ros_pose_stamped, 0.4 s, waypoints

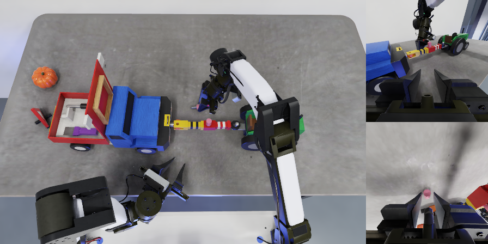R 434 -77 17, -16 45 -88, -97 10 23, 28. L 213 4 60, 81 -53 -26, -56 -83 -3, 34. Camera 9 -5 835, 41 -1 -91, -1 -100 1
right_pose: {position: {x: 0.4345, y: -0.0771, z: 0.0172}, orientation: {x: -0.630, y: 0.737, z: 0.229, w: 0.085}}
right_gripper: {position: 0.0280}
left_pose: {position: {x: 0.2132, y: 0.0036, z: 0.0597}, orientation: {x: 0.755, y: -0.241, z: 0.587, w: 0.165}}
left_gripper: {position: 0.0339}

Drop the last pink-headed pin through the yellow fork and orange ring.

right_pose: {position: {x: 0.4350, y: -0.0773, z: 0.0132}, orientation: {x: -0.631, y: 0.737, z: 0.225, w: 0.085}}
right_gripper: {position: 0.0000}
left_pose: {position: {x: 0.2134, y: 0.0036, z: 0.0596}, orientation: {x: 0.755, y: -0.240, z: 0.587, w: 0.165}}
left_gripper: {position: 0.0333}
